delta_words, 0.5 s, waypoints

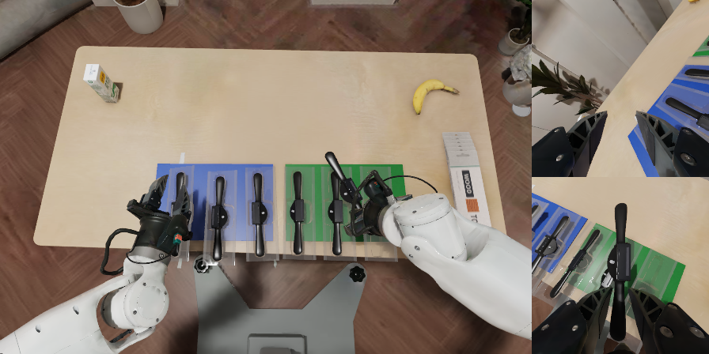R 202 736 146, -15 93 34, 90 -1 43, 24. L -211 694 193, 11 34 93, 60 72 -34, 42. Camera 854, -1 96 29, 100 1 0

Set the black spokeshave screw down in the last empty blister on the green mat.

R right 41 down 24 near 24 tipnear 1 cw 20 close 24 L left 63 down 3 near 2 tipnear 11 ccw 11 tipright 11 open 1
